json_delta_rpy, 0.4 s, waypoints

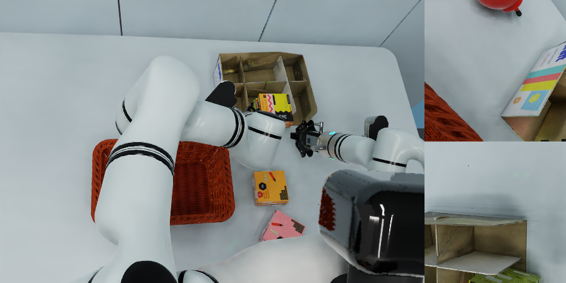R 381 -173 65, 52 15 -84, -85 0 -53, 0. L 413 -28 101, 52 -15 -84, 60 -64 48, 15. Camera 3 205 928, 39 -17 -91, -9 -98 15

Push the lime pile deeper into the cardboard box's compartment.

{"right": {"position": {"x": -1.9, "y": 37.8, "z": -20.7}, "rotation": {"roll": -3.1, "pitch": -0.2, "yaw": -2.2}}, "left": {"position": {"x": 1.3, "y": 21.4, "z": -15.7}, "rotation": {"roll": 27.3, "pitch": -4.4, "yaw": -28.8}, "grip": 0.45}}
